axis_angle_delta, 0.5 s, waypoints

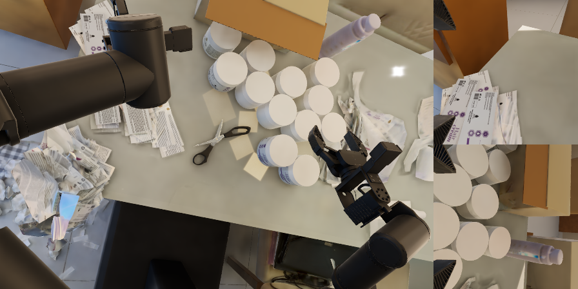R 481 -223 211, 80 11 -59, 14 -99 -1, 108. L 577 382 171, 57 29 -77, -68 -36 -64, 108. Camera 246 278 866, 15 -28 -95, 22 -93 30

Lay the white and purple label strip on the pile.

done
